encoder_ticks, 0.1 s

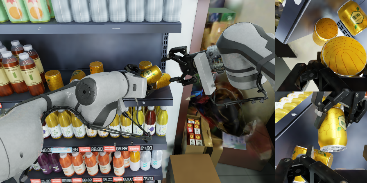R joints 34 -18 -19 -109 55 119 9, 517 11 148, 23 86 -44, 7 44 89, 88. L joints -28 -36 10 -144 20 178 23, 519 82 103, 87 -34 -35, 49 65 59, 65. Camera -108 2 474, 81 16 -57, 19 -98 0
2440,1846,1830,807,2674,3405,2151,88,1728,1640,2161,408,2279,4076,2311,65

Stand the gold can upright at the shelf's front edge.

2440,1846,1830,807,2674,3405,2151,88,1731,1645,2159,413,2279,4076,2309,25
